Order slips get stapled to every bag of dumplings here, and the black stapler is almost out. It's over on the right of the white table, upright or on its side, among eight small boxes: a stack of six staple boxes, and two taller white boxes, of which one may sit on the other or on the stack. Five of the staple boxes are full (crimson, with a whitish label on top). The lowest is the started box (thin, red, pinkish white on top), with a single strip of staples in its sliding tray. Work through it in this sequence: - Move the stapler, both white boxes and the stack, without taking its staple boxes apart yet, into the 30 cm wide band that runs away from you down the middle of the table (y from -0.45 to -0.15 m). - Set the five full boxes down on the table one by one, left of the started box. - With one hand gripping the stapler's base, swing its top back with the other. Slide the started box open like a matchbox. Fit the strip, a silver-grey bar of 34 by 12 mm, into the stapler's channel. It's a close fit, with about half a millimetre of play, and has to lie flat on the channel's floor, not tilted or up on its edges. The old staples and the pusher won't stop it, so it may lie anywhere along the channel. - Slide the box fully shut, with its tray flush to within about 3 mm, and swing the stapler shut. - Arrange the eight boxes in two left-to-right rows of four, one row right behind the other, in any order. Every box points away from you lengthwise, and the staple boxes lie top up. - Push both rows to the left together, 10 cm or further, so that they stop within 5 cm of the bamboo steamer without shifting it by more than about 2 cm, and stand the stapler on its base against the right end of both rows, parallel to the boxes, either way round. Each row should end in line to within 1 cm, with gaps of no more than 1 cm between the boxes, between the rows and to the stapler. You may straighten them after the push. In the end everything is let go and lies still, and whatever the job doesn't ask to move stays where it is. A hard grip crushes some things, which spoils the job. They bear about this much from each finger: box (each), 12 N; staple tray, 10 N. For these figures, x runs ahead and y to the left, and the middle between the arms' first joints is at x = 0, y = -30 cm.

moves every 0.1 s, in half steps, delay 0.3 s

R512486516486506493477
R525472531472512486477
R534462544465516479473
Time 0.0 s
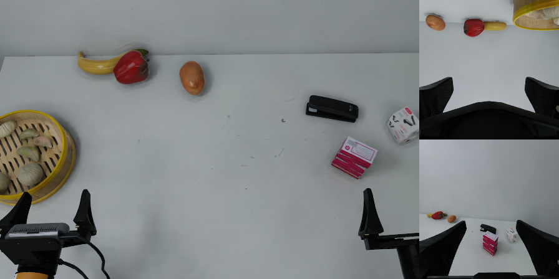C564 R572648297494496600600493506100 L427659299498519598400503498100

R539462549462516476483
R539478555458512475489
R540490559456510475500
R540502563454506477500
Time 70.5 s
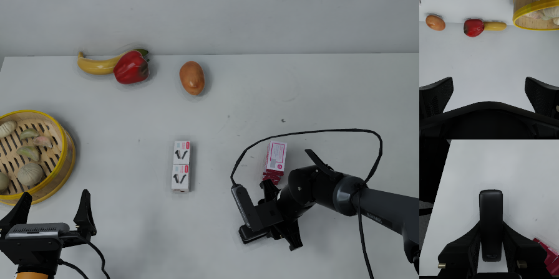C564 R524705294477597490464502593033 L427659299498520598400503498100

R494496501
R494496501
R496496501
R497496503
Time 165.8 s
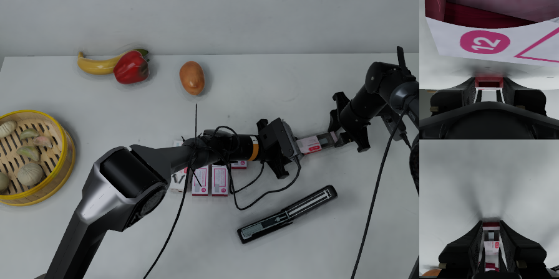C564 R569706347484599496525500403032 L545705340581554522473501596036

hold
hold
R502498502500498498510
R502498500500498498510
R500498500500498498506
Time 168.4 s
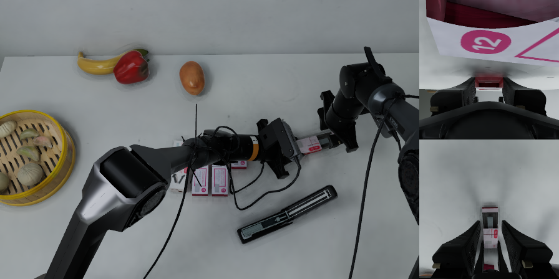C564 R563700345500600499526499403041 L545705340581554522473501596036

R500500500498500500469
R500500500498500500469
R500500500500500500483
hold
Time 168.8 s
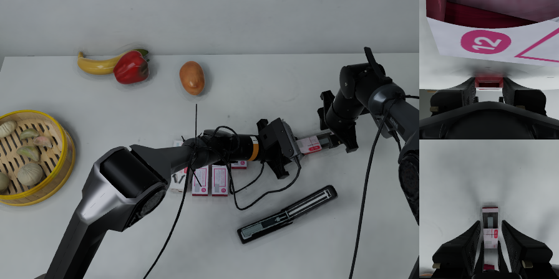C564 R563700345500600500526500403035 L545705340581554522473501596036

hold
hold
hold
R494506499
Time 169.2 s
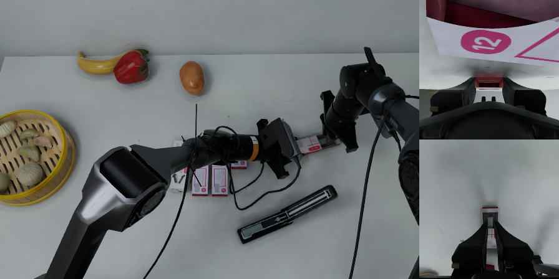C564 R563700345500600500526500403012 L545705340581554522473501596036

R490510500
R487514499500498500500
R487514497
R491520496
R495524495
R497524495
R497520495
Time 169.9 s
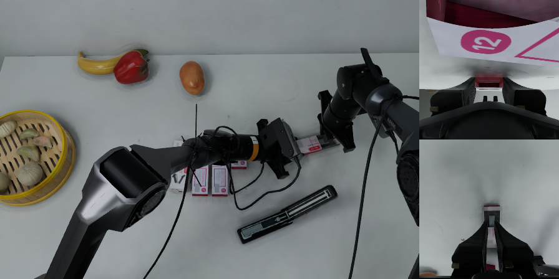C564 R562701346499600501527501404012 L545705340581554522473501596036

R499514494
R499510494
R499510494
R499510494
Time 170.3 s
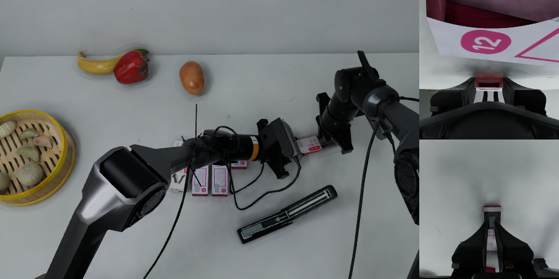C564 R561703346499600501527501404012 L545705340581554522473501596036

R499510494
R499508496
R500504498
hold
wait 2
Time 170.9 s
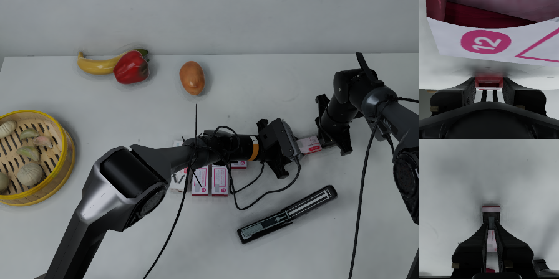C564 R561704345499600500527500404012 L545705340581554522473501596036

hold
R500500500
R500500500500500500506
R500500500500500500506
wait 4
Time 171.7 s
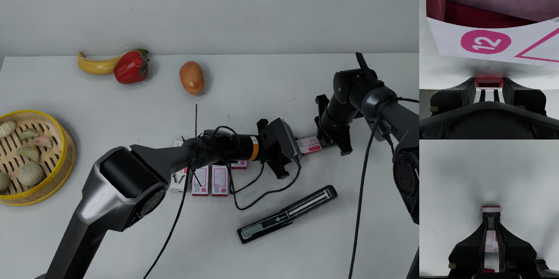C564 R561704345500600500527500404017 L545705340581554522473501596036

R500506500
R500512500
R500510500
R500506500
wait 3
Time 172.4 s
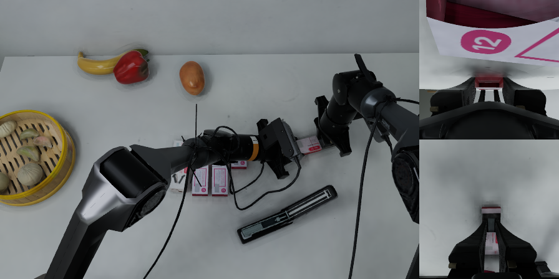C564 R561706345500600500527500404017 L545705340581554522473501596036

R500500500500500500493
R500500500500500500493
hold
hold
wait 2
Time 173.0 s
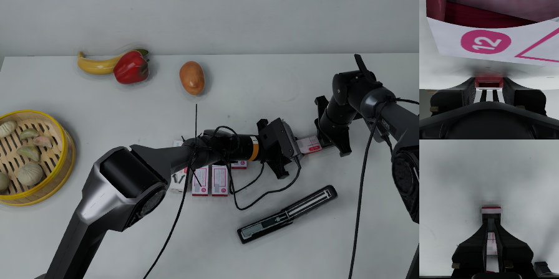C564 R561706345500600500527500404011 L545705340581554522473501596036

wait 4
R500498500
R500496500
R504496501
R509496502
R513496505
R516496507
R513496505
R510496506
R507484505
R505472505
R505448503
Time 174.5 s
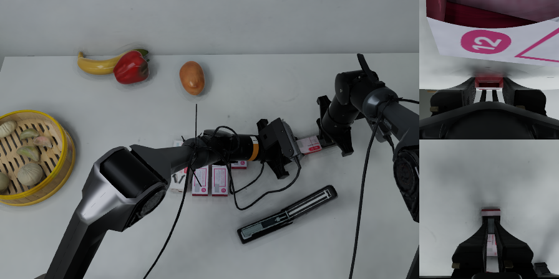C564 R562706345500600500526500404011 L545705340581554522473501596036

R505426503
R506436501
R504458501
R504474501 L498506498
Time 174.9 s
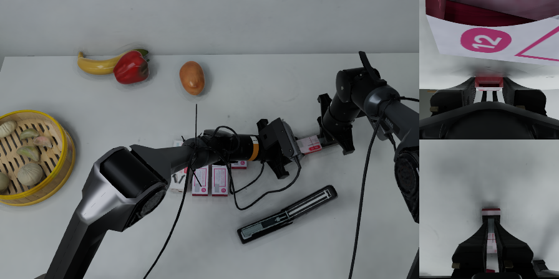C564 R562703345500600500526500404011 L545705340581554522473500596036

R505480503 L498508498
R505480503 L498508498
R503482503 L496506499
R503484503 L496506499
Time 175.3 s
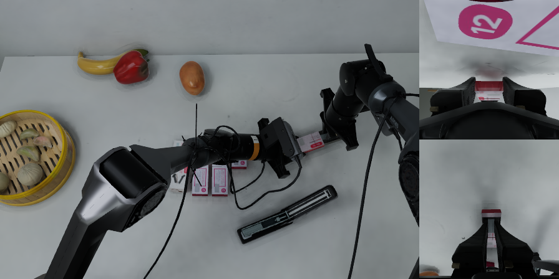C564 R563698345500600499526499404011 L545704340582553522473500596036

R503488503 L496506499
R502494502 L498506498
R500498500 L498504500
R500506498
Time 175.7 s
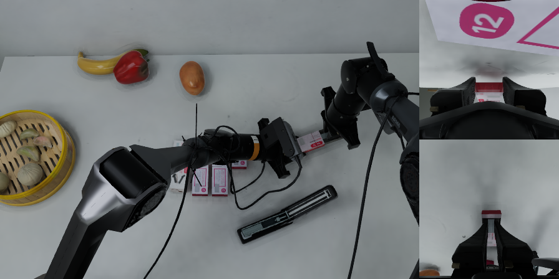C564 R563696346500600499527500404011 L545704340582553522473500596036

R498506498
R498506498
R500506498
R498506498
R500504498
R500504498
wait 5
R496500499
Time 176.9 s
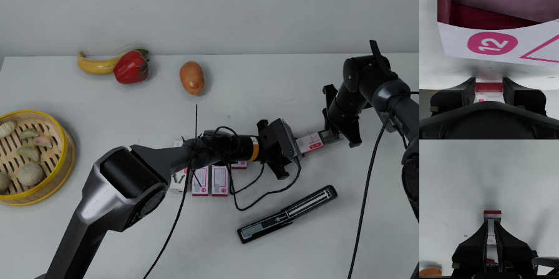C564 R563696346500600500527500404011 L545705339581554522473501596036

R491500498
R493502497
R495502497
R495494497
R497486497
R498480498
R498474498
R497476503
R497480503
R497486505
R497488505
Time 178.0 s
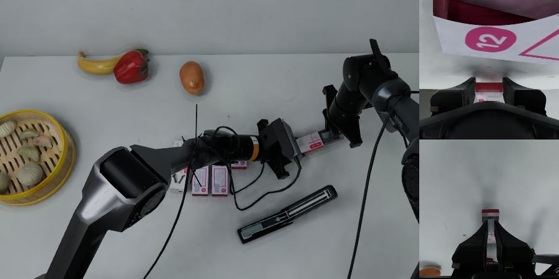C564 R563695345500600499527499404011 L545705339581554522473500596036

R497488505
R497488505
R497490503
R497492503
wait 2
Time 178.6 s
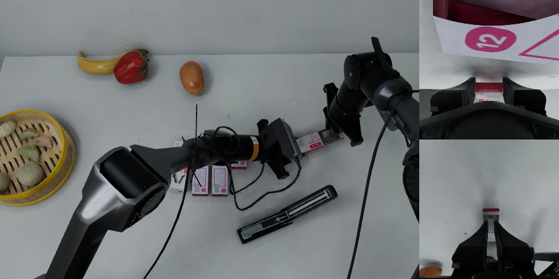C564 R563693345500600499527499404011 L545705339581554522473500596036

hold
hold
R508500470
R516498441496500501500
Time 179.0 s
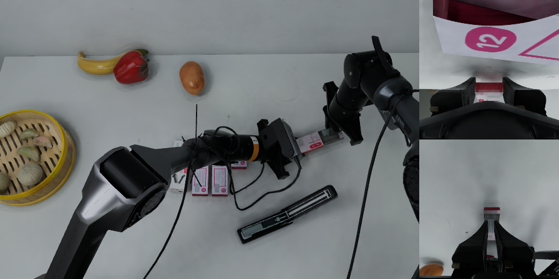C564 R563692346500600500527500404011 L545705339581554522473500596036

R522498422
R517502447
R517502449500498502500
R519502438
R524502423498498502500
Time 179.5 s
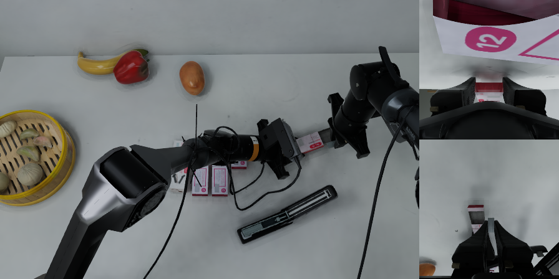C564 R564691336500600497527497404011 L545705340581554522473500596036

R519504447
R506504445
R495504438498498502500
R489504423
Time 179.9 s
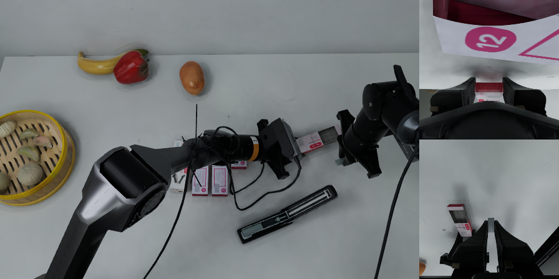C564 R567690325499600496527496404011 L545705340581554522473500596036

R471506422497496503500
R457506427497496503500
R448506432495498503500
R464506457
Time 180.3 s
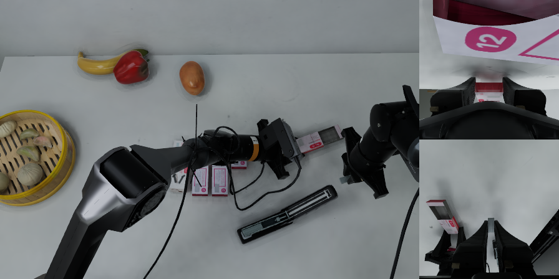C564 R567689314498600495528496404011 L545705340581554522473500596036

R458508458
R450508451496500501500
R440508441494500501500
R431508448495500503500
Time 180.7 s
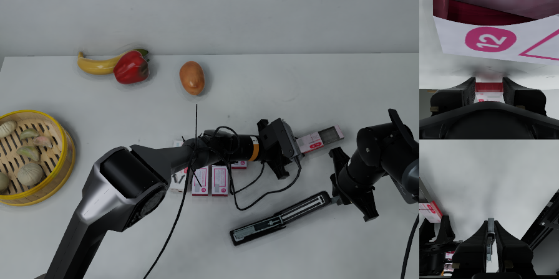C564 R560689305497600493530494405011 L545705340581554522473500596036

R424508453493500504500
R433508464495500503500
R429508475494500501500
R423510486494500501500
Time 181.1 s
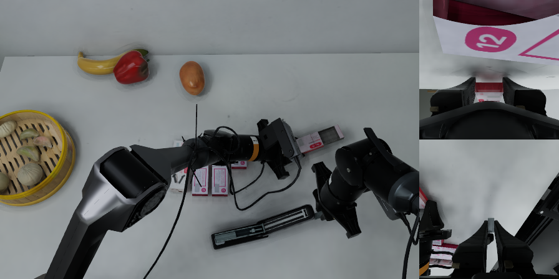C564 R549689297496600491532492405011 L545705340581554522473500596036

R434510496494502501500
R442510498494502501500
R449508499
R452508498
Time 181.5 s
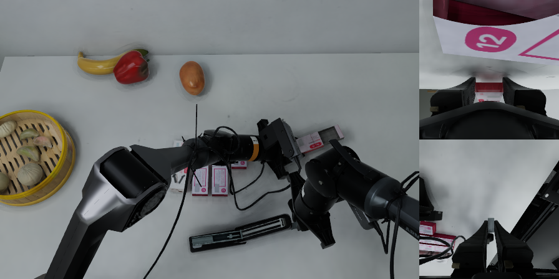C564 R537689292495599488533490406011 L545705340581554522473500596036

R460508496496500501500
R469510497
R477514499
R484518501
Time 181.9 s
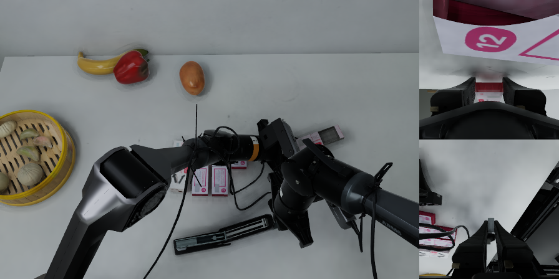C564 R529689293494599487533490406011 L545705340581554522473500596036

R489520505
R489522506498500498500
R488522509
R488520509
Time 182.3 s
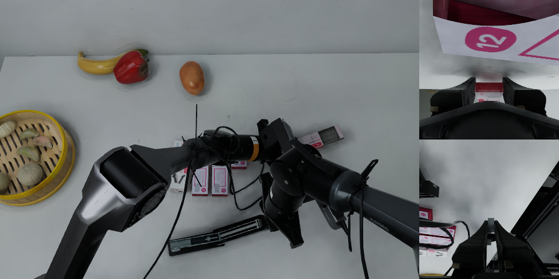C564 R525690292495599486533488406011 L545705340581554522473500596036

R489516506
R493512506
R495510503
R495508503
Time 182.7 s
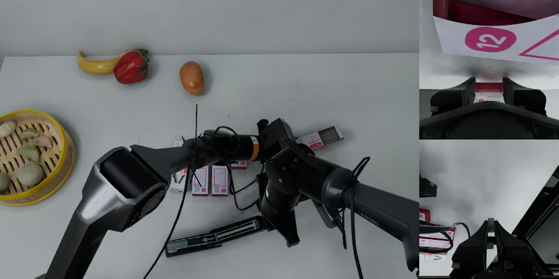C564 R524692293496599485533487407011 L545705340581554522473500596036

R495508503
R495508503
R497508503
R498504502
hold
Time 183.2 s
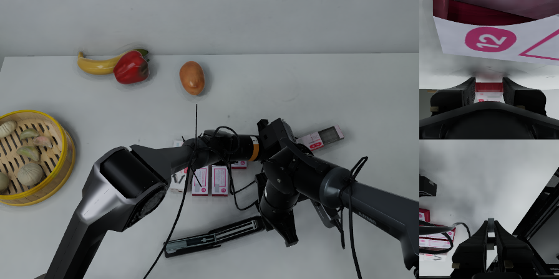C564 R524693293495599485533487407011 L545705340581554522473500596036

hold
hold
R521502504
R543502509
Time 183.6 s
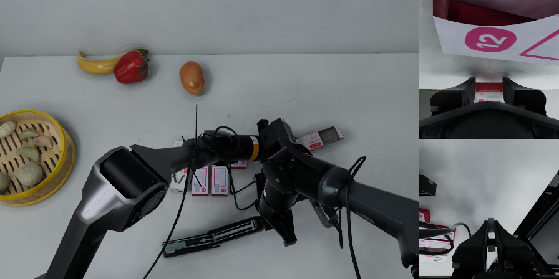C564 R523694294495599485533487406011 L545705340581554522473500596036

R562508493504496499500
R570514474510490498500
R568520454516486497500
R563524449519484494500
R547518461517486494500
R536518468515488495500
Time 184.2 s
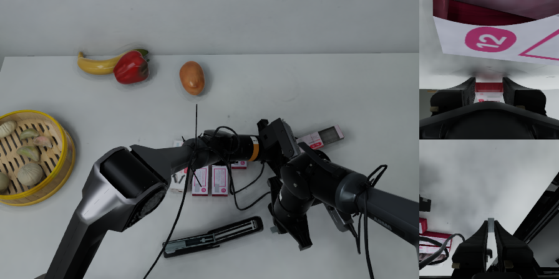C564 R531695291495599487534489407011 L545705340581554522473500596036

R532516470514490497500
R531518473512490497500
R528514478509492496500
R519516486507494496500
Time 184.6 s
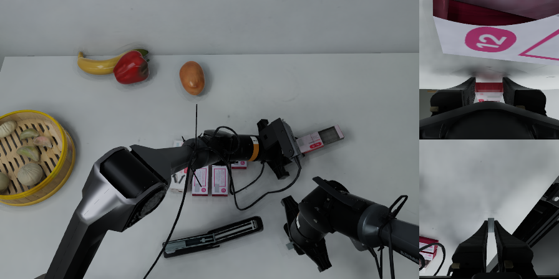C564 R538698284498600495541496409011 L545705340581554522473500596036

R513518493505496497500
R511518495
R510514498
R510516498
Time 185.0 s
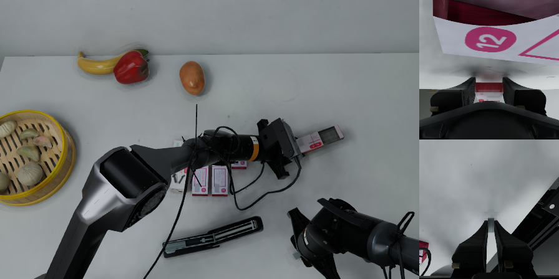C564 R542701280499600498543499410011 L545705340581554522473500596036

R510520498
R510522498
R510516498
R510510498
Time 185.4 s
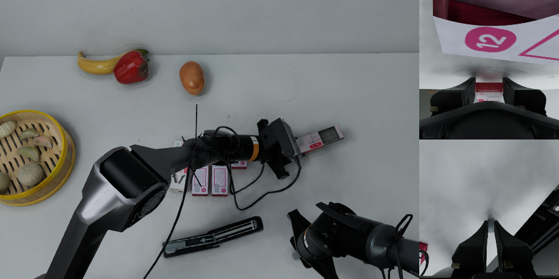C564 R542703280498600500543501410011 L545705340581554522473500596036

R511506495
R513504495
R511504495
R511504495
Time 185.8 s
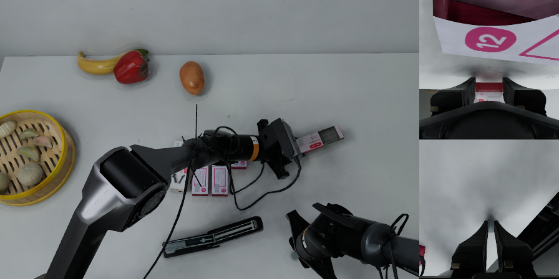C564 R541705281498600500543501410011 L545705340581554522473500596036

R509502496
R506502499
hold
hold
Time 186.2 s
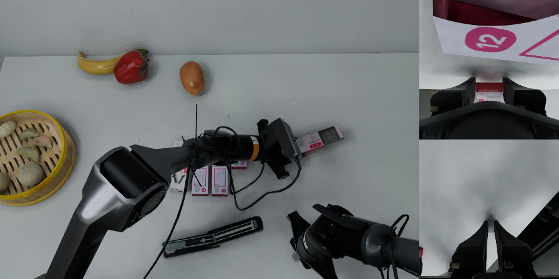C564 R542705280499600500544501410011 L545705340581554522473500596036

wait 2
R500502500
R500502500500500500513
R500502500500500500513
R500502500500500500507
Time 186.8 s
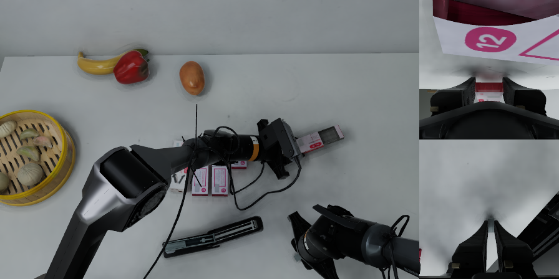C564 R543705280500600500545500410011 L545705340581554522473500596036

hold
hold
hold
R500464498500500500508
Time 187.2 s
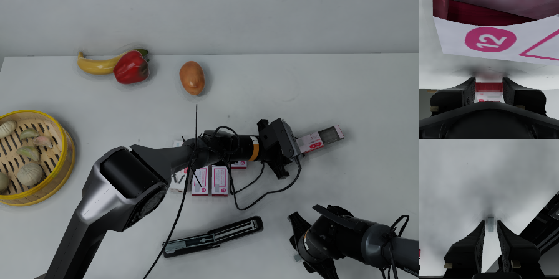C564 R543706280500600500545500410023 L545705340581554522473500596036

R502428498500500502508
R500400500500500500511
R498390498498500500507
R471406506493506508510
R446422516491510514508
R425448523490514519509
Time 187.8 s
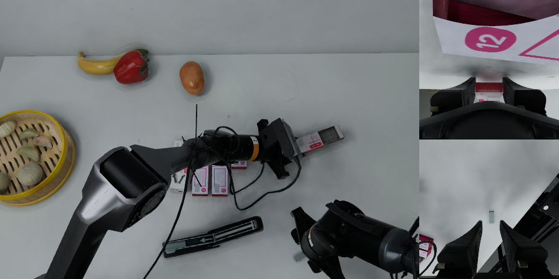C564 R543695281499600501544502410035 L545705340581554522473500596036

R417470524488516521506
R434484518489514517500
R437488520491514516505
R438488524493512516505
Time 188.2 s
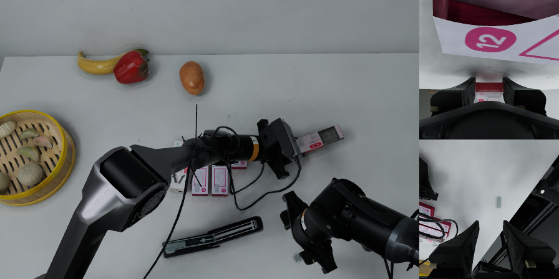C564 R534684284492600499540502409048 L545705340581554522473500596036

R438488526495512515500
R449488519497510513500
R457488518498508511500
R462490514497504507500
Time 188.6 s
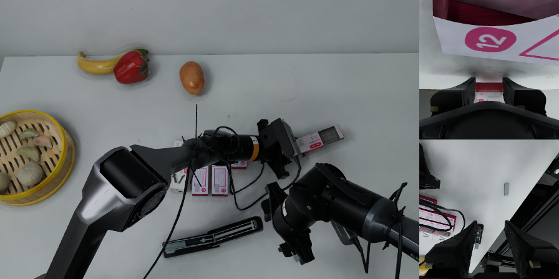C564 R525684287486599494535500406053 L545705340581554522473500596036

R464490514499504506500
R468490511499502506500
R471490508
R471490506
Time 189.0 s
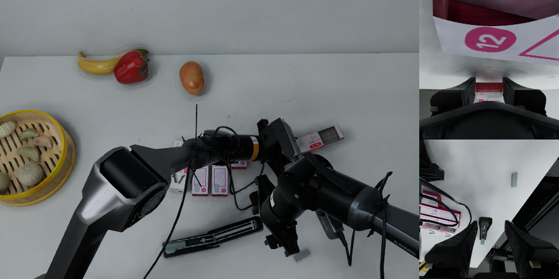C564 R520683290483598494532499405053 L545705340581554522473500596036

R471490506
R473490508
R479490505
R484492503
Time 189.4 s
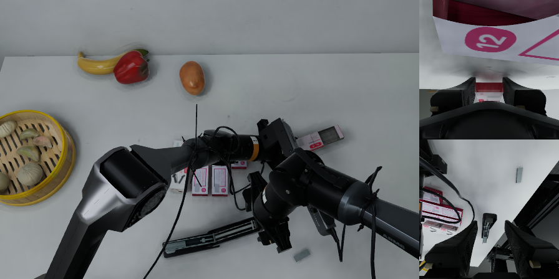C564 R516683291482598493532500405053 L545705340581554522473500596036

R488492501
R488490501
R488490501
R488490501
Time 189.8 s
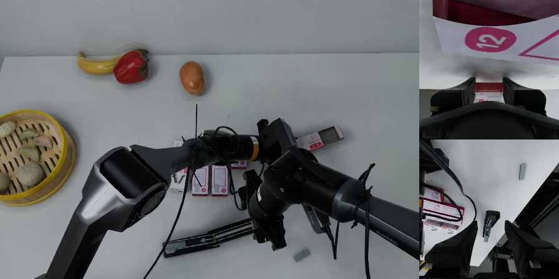C564 R515683292482598494532500405053 L545705340581554522473500596036

R490492500
R494496499
hold
hold
hold
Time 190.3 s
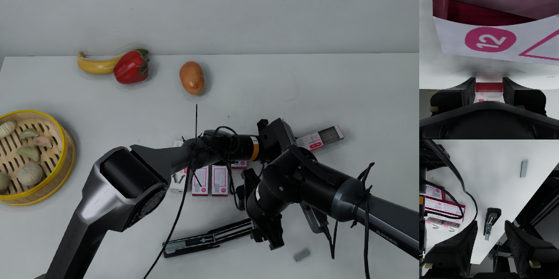C564 R513682292480598494531500405053 L545705340581554522473500596036

hold
R502518498499512504495
R501540496498522509495
R502552498498522509500
R502554500497516507500
R504552501499510504500
